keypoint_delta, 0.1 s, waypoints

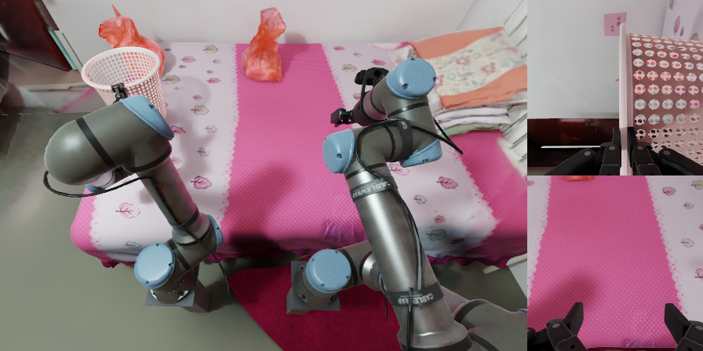R 278 559 560, 0 87 50, 100 2 -4, 88. L -509 637 808, -34 0 94, 0 100 0, 10. Camera 1527, 2 83 55, 100 -3 0

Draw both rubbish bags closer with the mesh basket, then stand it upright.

L498482504512487504490513496
